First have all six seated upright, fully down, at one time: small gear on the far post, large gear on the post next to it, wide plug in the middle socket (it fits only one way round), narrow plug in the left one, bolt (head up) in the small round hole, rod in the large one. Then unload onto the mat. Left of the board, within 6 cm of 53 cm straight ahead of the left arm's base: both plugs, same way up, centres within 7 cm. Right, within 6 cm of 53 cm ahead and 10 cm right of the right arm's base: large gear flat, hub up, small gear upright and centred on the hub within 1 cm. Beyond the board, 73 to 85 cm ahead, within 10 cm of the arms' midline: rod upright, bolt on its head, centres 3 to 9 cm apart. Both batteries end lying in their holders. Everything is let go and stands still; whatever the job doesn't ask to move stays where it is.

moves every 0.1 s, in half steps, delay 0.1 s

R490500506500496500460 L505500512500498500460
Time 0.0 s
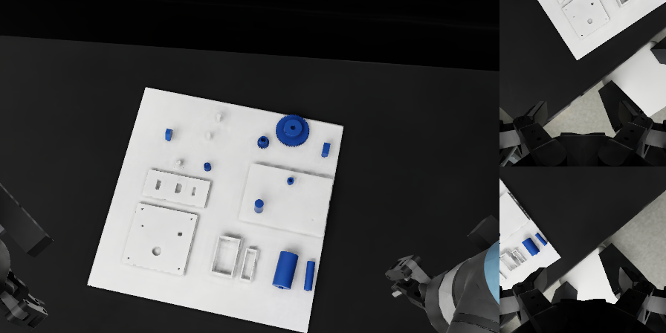C571 R554693267498600498569500428085 L428693277500600500571500430085

R479500513500492500460 L511500524500496500460
R438514541500474500460 L531500569500488500460
R399526569502458498490 L549500610500480500490
R358576595502442498474 L567510653500470500460
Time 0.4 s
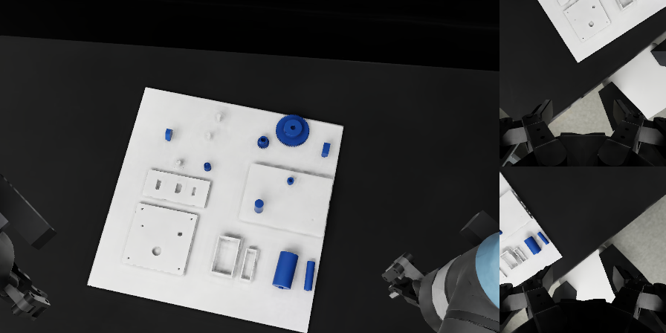C571 R550694270498600498573500432056 L430693282500600500573500432059

R331624612502430498490 L581518684500464500465
R319670619502426498500 L590566704500462500478
R315706617502424498500 L594612714500460500479
R348728591502438498500 L596664718500460500489
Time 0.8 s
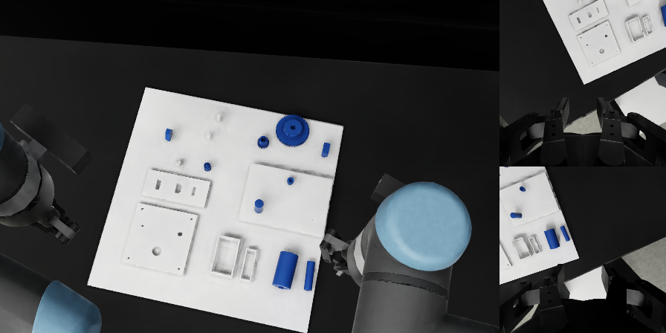C571 R531708285499600499589500455046 L440696304500600500582500443026

R381740566502452498500 L596700720500458500500
R422742538500470498500 L596724720500458500500
R455740516500482498500 L594738718500458500500
R476702503498492500500 L588744704500460500500
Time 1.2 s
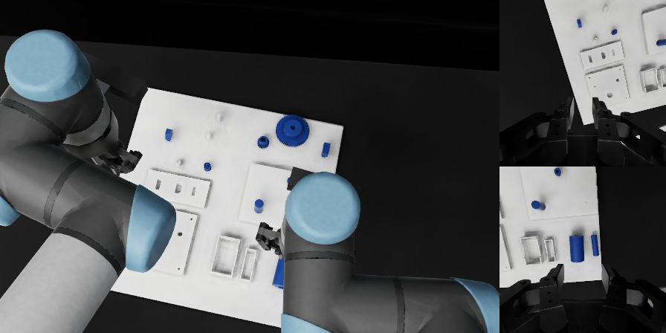C571 R517736294500600501596500473046 L452719331500600501591500458024

R488662497 L581746688500464500500
R494608492 L561716641500472500500
R498568492 L543686600500480500500
R498538492 L523632559498488500500
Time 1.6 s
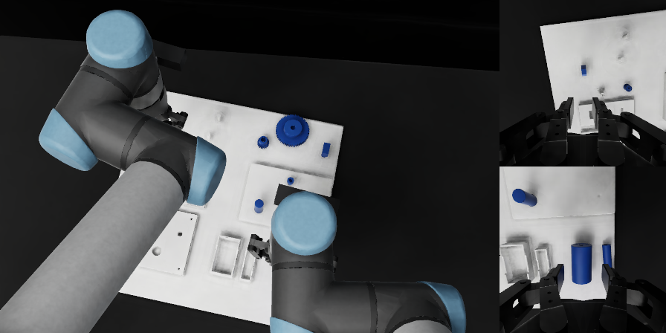C571 R516754294500600500597500474046 L461746352500600501596500471024

R498522492 L511586529498494500500
R498512492 L503550514
R498508494 L500526506
R498506494 L498514502
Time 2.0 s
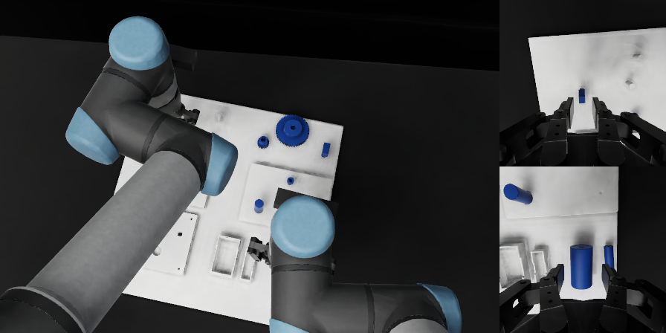C571 R516756294500600500597500474046 L463756356500600501596500473024

R498504496 L498508500
L498506500
L498504498
hold
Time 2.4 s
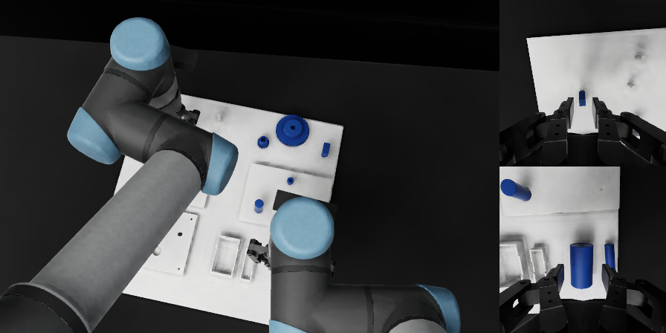C571 R516757293500600500597500474046 L463757356500600500596500473024

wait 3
L500510498500494500500
L500520498500486500500
L500526500500486500500
L500530500500490500500
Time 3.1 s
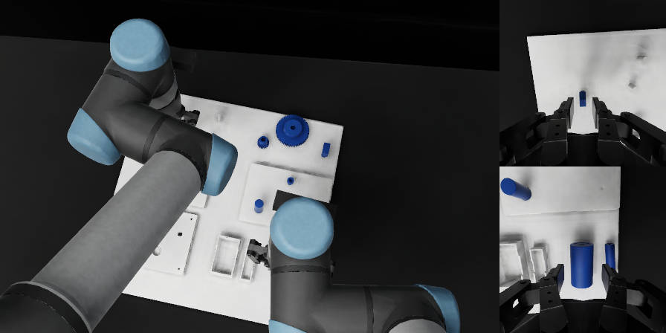C571 R516757293500600499597500474046 L463758356500600500597500476024

L500524500500494500500
L500516500
L500510498
L500506498
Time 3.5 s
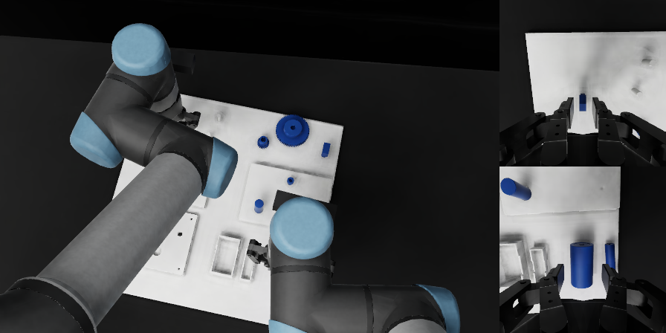C571 R516757293500600499597500474046 L463761356500600500598500479024

L500504498
hold
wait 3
L500500500500500500476
L500500500500498500476
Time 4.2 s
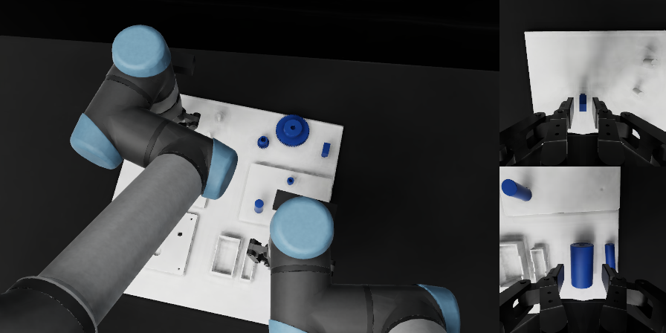C571 R516756293500600500597500474046 L463761356500600500598500479024

L500500500500498500476
hold
L500484496500498500488
L498468490500498500491
